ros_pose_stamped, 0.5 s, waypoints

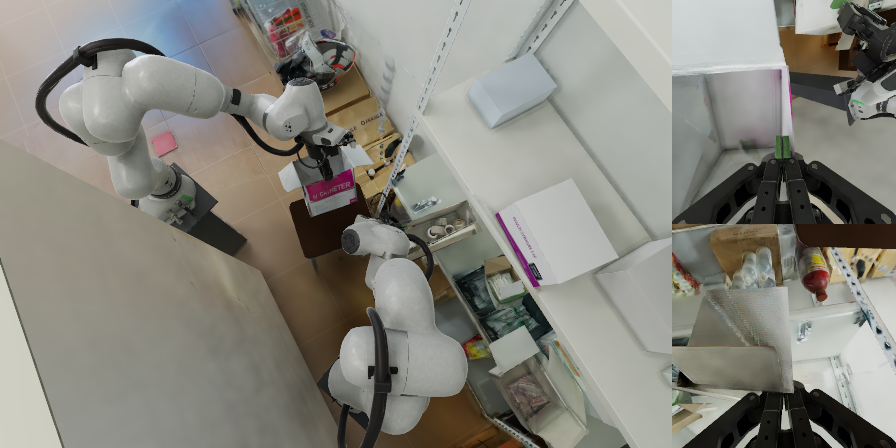R 428 -260 885, 58 -24 -78, 44 90 5, 5. L 360 19 979, -27 -49 -83, -40 -72 57, 4. Camera 73 -277 2141, 17 15 -97, 66 -75 -1
right_pose: {position: {x: 0.4281, y: -0.2603, z: 0.8852}, orientation: {x: 0.219, y: 0.918, z: -0.052, w: 0.327}}
right_gripper: {position: 0.0049}
left_pose: {position: {x: 0.3601, y: 0.0188, z: 0.9786}, orientation: {x: 0.925, y: -0.240, z: -0.073, w: 0.287}}
left_gripper: {position: 0.0037}

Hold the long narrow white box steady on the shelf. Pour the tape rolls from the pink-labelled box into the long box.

right_pose: {position: {x: 0.5043, y: -0.2867, z: 0.8652}, orientation: {x: 0.209, y: 0.921, z: -0.027, w: 0.327}}
right_gripper: {position: 0.0000}
left_pose: {position: {x: 0.3290, y: -0.0216, z: 0.9186}, orientation: {x: 0.956, y: -0.234, z: -0.045, w: 0.172}}
left_gripper: {position: 0.0013}
